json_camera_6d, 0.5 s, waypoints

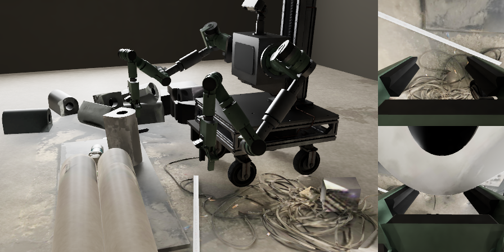R -295 -59 2072, 3 95 32, -39 -28 88, 75. L 68 157 1475, -3 94 34, -34 -33 88, 75. Camera 956, 0 -94 -34
{"right": {"position": [-0.295, -0.059, 2.072], "rotation": [-0.922, 0.148, -0.357, -0.385, -0.283, 0.878], "gripper": 0.075}, "left": {"position": [0.068, 0.157, 1.475], "rotation": [-0.939, 0.093, -0.332, -0.344, -0.328, 0.880], "gripper": 0.075}}

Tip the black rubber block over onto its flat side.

{"right": {"position": [-0.292, -0.049, 2.045], "rotation": [-0.978, 0.081, -0.191, -0.207, -0.302, 0.931], "gripper": 0.075}, "left": {"position": [0.068, 0.157, 1.475], "rotation": [-0.939, 0.093, -0.331, -0.343, -0.328, 0.880], "gripper": 0.075}}
